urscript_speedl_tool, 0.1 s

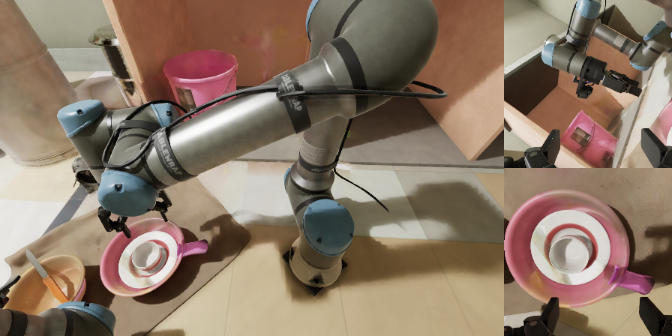R -282 520 299, 8 99 -15, 88 0 48, 87. L -533 460 186, 75 -18 64, 47 82 -32, 87. Camera 692, -2 72 69, 100 3 0

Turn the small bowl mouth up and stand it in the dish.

halt
